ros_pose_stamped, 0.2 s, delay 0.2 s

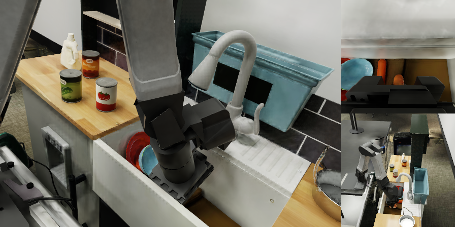R 267 -140 29, 45 0 -89, -1 -100 0, 25. Camera -26 -315 442, 69 50 -52, 65 -74 15
pose: {position: {x: 0.2672, y: -0.1402, z: 0.0292}, orientation: {x: -0.972, y: 0.007, z: -0.233, w: 0.001}}
gripper: {position: 0.0246}

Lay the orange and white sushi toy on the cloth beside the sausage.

pose: {position: {x: 0.2673, y: -0.1411, z: 0.0313}, orientation: {x: -0.972, y: 0.006, z: -0.234, w: 0.001}}
gripper: {position: 0.0498}
